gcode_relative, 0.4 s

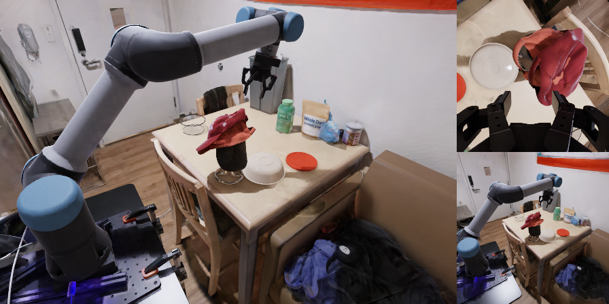R 722 204 387, -24 7 -97, -80 54 24, 54. Camera 115 -540 754, 45 69 -56, 84 -54 0

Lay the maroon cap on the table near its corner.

G91 G1 X-9.2 Y8.3 Z-13.1 A-0.3 B-0.3 C2.0 S54.0
